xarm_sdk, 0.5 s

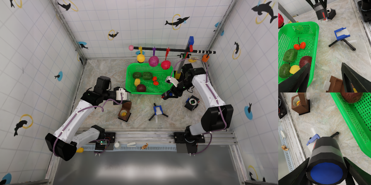R 236 -163 197, -5 60 -80, 84 -41 -36, 46. L 194 90 246, 21 -81 -55, -94 0 -35, 46. Camera -177 1 945, 50 4 -87, 1 -100 -4
right.set_servo_cartesian([235.5, -162.9, 197.1, -155.7, -29.0, 51.5])
right.set_gripper_position(406)
left.set_servo_cartesian([193.7, 90.4, 246.1, -147.5, -49.4, -115.7])
left.set_gripper_position(406)

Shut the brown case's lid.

right.set_servo_cartesian([243.5, -244.2, 166.9, -167.9, -18.7, 65.2])
right.set_gripper_position(0)
left.set_servo_cartesian([193.3, 102.5, 208.9, -160.7, -32.8, -110.4])
left.set_gripper_position(410)
